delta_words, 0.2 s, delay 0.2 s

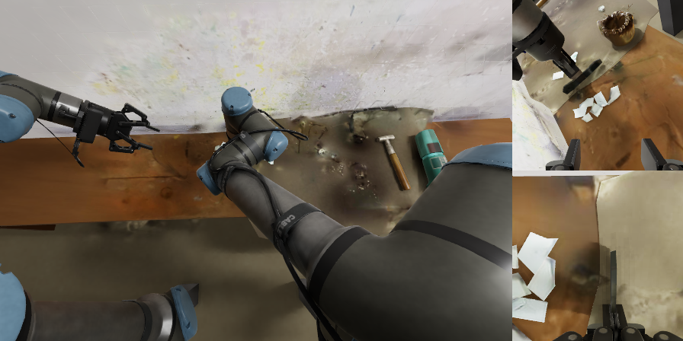R -46 713 309, 0 100 -1, 99 0 11, 5. L -308 555 293, 73 68 -3, -43 43 -79, 55. Camera 736, 1 95 33, 100 -1 0

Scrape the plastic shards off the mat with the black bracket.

R left 23 down 2 near 1 cw 10 close 5 L right 0 tipaway 0 open 1
